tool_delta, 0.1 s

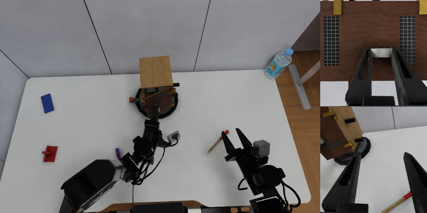R 236 700 226, -32 7 95, 92 28 29, 56. L -16 737 330, 22 0 98, 1 100 0, 26. Camera 879, -1 91 42, 100 1 0

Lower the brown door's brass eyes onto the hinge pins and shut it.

R500500500500500500501 L500505500498500501474
